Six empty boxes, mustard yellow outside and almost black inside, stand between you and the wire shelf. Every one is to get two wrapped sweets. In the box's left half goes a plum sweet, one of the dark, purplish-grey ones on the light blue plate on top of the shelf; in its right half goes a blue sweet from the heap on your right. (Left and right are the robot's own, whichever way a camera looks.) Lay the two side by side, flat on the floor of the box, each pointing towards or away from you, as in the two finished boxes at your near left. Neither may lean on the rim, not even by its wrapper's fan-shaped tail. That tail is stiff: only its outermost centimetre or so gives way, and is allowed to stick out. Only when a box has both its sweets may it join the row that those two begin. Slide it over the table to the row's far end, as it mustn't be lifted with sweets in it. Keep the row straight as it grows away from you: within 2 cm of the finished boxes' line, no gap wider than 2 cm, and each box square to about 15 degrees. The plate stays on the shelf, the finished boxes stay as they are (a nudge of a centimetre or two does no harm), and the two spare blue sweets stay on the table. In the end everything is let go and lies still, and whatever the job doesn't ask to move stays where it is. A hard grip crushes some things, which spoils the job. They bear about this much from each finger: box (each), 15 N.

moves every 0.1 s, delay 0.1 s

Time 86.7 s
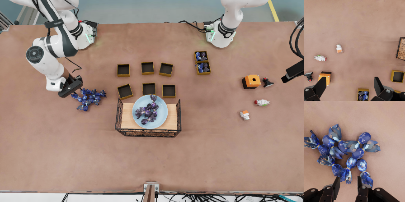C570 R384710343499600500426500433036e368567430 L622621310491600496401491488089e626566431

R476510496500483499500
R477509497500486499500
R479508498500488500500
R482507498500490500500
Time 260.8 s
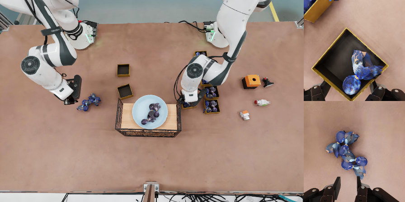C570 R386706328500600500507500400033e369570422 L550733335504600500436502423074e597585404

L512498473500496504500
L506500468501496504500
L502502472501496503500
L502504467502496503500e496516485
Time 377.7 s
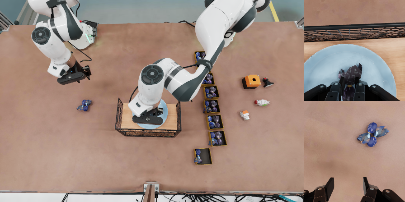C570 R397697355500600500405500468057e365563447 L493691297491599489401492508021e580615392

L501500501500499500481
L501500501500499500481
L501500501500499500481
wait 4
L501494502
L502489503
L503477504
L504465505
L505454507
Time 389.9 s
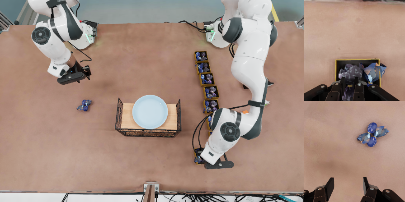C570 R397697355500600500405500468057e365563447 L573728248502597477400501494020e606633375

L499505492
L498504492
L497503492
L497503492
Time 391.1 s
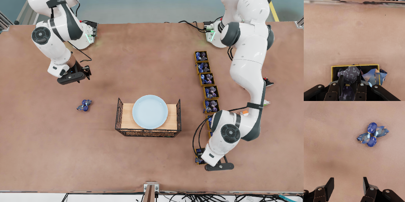C570 R397697355500600500405500468057e365563447 L573730245501597475400500495027e606638374

L499499503
L500499503
L500499503
L501499502
L501499502
L501491502
L501483502
L501476505
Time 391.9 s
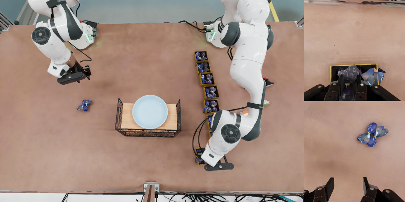C570 R397697355500600500405500468057e365563447 L572729245501597475400499495027e606637374

L501471509
L501472518
L501474526
L502482524
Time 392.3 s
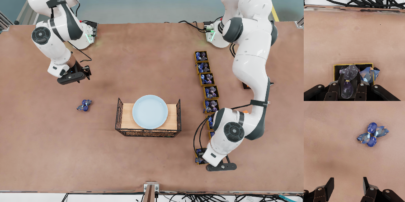C570 R397697355500600500405500468057e365563447 L572722246501597475400499495027e606631375

L502490519
L503496512
L503501507
L503503503
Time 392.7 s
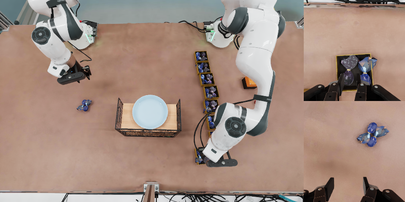C570 R397697355500600500405500468057e365563447 L572717251501597477400500497027e606622377

L503502501498497501500
L503501501
L504499501
L503497501
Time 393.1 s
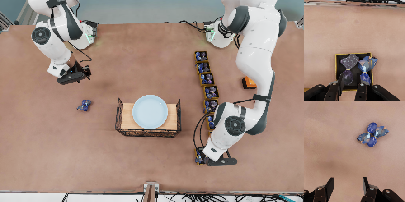C570 R397697355500600500405500468057e365563447 L572719251500597476400499495027e607621377

L502497500
L501498500
hold
L500502499
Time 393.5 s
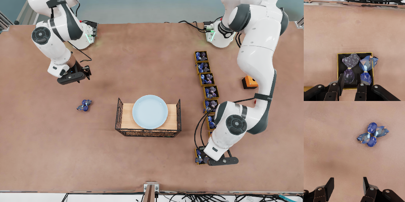C570 R397697355500600500405500468057e365563447 L572717252500597475400499494027e607619377

L500502498
L500501498
L500501498
L500501498
L500501498
L500501498
L497501497499494502500
L494501496499487505500
L491501496500481508500
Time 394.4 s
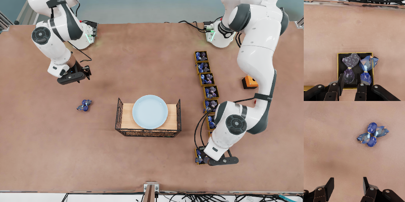C570 R397697355500600500405500468057e365563447 L572718252500597475400498491027e607619378

L489502496500478509500
L486502495500476511500
L484502494500475512500
L483503493501475513500
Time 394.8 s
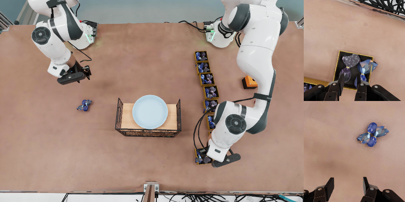C570 R397697355500600500405500468057e365563447 L571717252499597474405491469027e607619378

L483503492501475513500
L483502491501475513500
L483502490501475513500
L482502490501476513500
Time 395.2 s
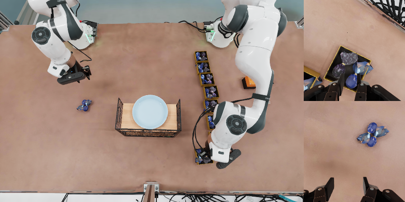C570 R397697355500600500405500468057e365563447 L568717251496597475418482446027e606620378

L482502490501476513500
L482502490501476513500
L482502490501475513500
L481502490502475513505
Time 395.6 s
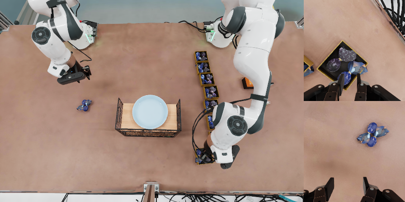C570 R397697355500600500405500468057e365563447 L565717250492596474437475427027e605622377

L481502491502475513505
L481502491502476513505
L481502491502476513500
L482502491503476513500
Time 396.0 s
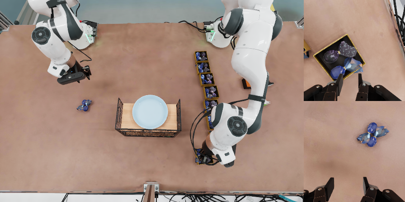C570 R397697355500600500405500468057e365563447 L562717249489596473461471413032e603623377

L482502491503476514500
L485502491502483511500
L485502492502484510500
L484501492502483511500
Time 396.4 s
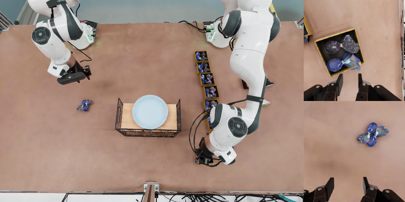C570 R397697355500600500405500468057e365563447 L559718248485595473484471406032e603625377

L485501492502486509500
L484501492502484510500
L483501492503482511500
L485501493502486509500
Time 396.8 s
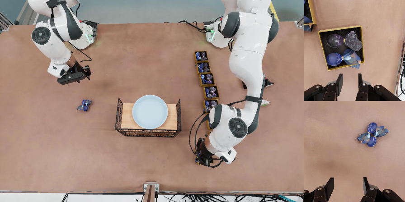C570 R397697355500600500405500468057e365563447 L557718248483595473502473404032e602627377

L488501494501492507500
L490501495500497505500
L491500495500499504500
L491500495500499503500
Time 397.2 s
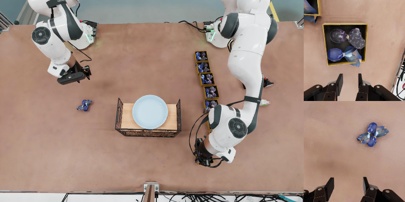C570 R397697355500600500405500468057e365563447 L556718247482594473512474404032e602628377

L491501495500499503500
L492501496
L494501498
L497501499
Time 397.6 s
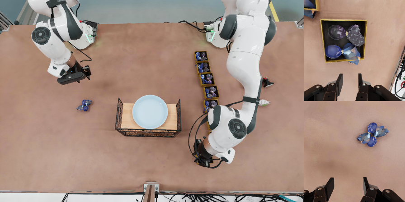C570 R397697355500600500405500468057e365563447 L554718246480594472514474404032e601629376

hold
L502498501
L502498501
L502499502
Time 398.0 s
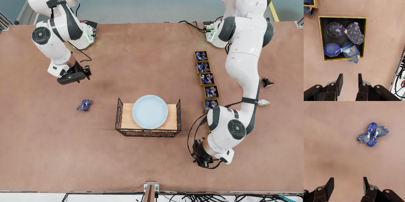C570 R397697355500600500405500468057e365563447 L553718245480594472514474404032e601631376

L501500502
L501500502
L501500502
L501500502
L501500502
L502507503
L504515505
L504522505
L503526503
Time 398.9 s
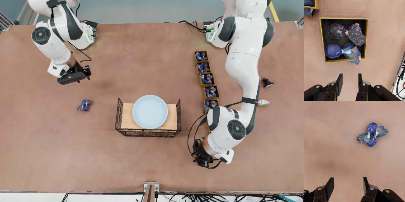C570 R397697355500600500405500468057e365563447 L554720246480594473513475404032e601632376

L501525499
L500524497
L499517496
L498509495497500502500
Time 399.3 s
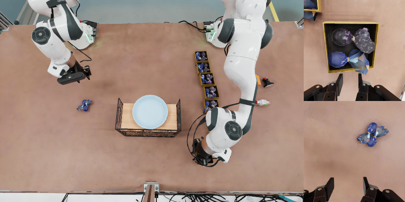C570 R397697355500600500405500468057e365563447 L555727248481595475513477404032e601634376

L502502494498500501500
L505499494
L511498495500501500500
L516498497501503499500
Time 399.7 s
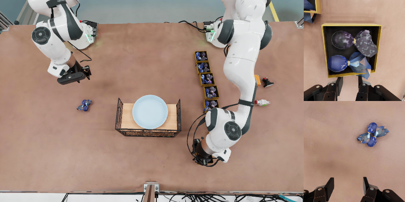C570 R397697355500600500405500468057e365563447 L556729248481595474513476404032e601635376

L522498500502505498500
L526498502503507497500
L530498503504507496500
L531496504505507496500
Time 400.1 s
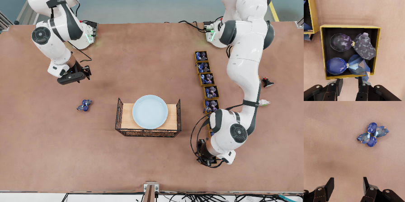C570 R397697355500600500405500468057e365563447 L562729248482596477507478403032e604635375

L533495502504504497500
L535496500504501497500
L534497500503499498500
L531497499503498498500
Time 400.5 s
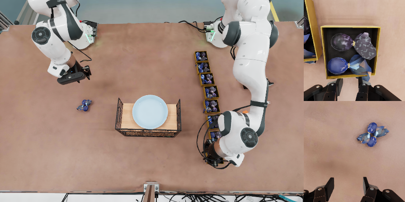C570 R397697355500600500405500468057e365563447 L572729249483597483504483402032e607634374

L525497499502498498500
L519497500502498498500
L511496500
L506496500
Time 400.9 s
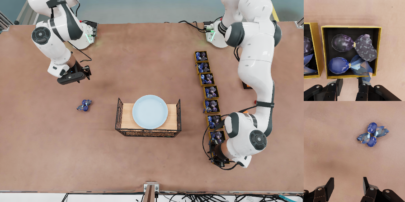C570 R397697355500600500405500468057e365563447 L579730249484597485506485401032e610634373

L504496499
L504496499
L504497499
L504497499
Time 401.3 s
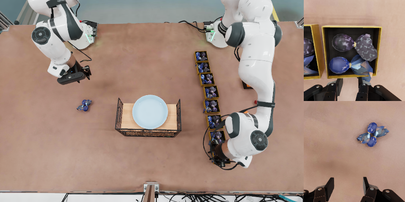C570 R397697355500600500405500468057e365563447 L579729249484598485506486401032e610634373

L500492499
L496488499
L495476499
L494466500
L495462501
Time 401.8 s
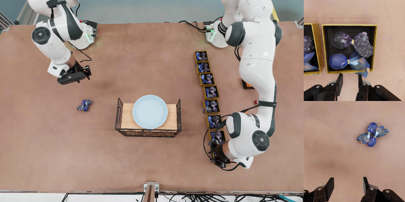C570 R397697355500600500405500468057e365563447 L579725248484598485505486401032e610633373

L497463502
L498476503
L500489503
L500500503
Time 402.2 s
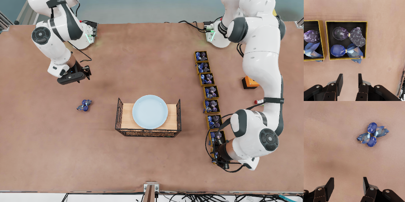C570 R397697355500600500405500468057e365563447 L577714248483597485505485401032e610629374

L500505504
L500505503
L500505503
L500504502
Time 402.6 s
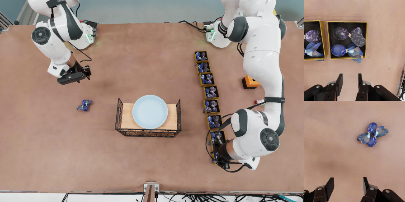C570 R397697355500600500405500468057e365563447 L578714248484598485505486401032e610628374

L499502501
L500501500
hold
hold
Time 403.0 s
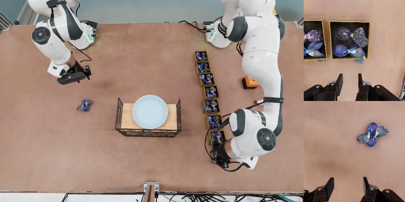C570 R397697355500600500405500468057e365563447 L577715249486598486506486401032e610628374

L501498499
L501498499
hold
hold
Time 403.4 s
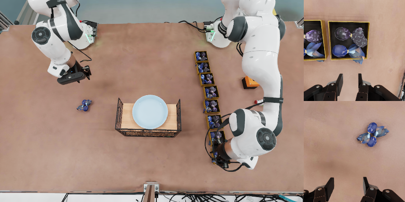C570 R397697355500600500405500468057e365563447 L577715248486598485506486401032e610628374

hold
hold
hold
hold
